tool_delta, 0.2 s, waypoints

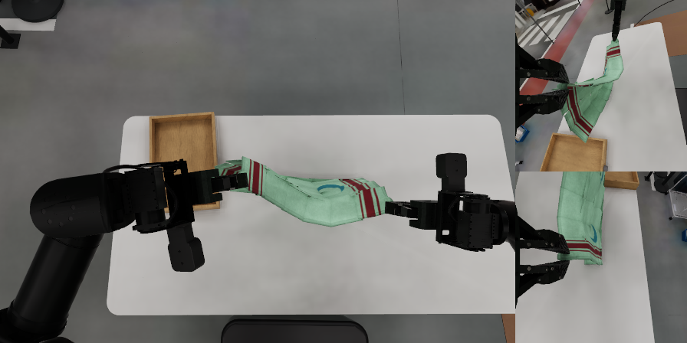R 326 888 149, -23 93 28, 97 23 3, 12. L -38 734 175, 48 83 29, -86 50 1, 12. Camera 1099, 0 97 26, 100 0 0

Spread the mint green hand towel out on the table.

R536528463503500503488 L485502515494501502488
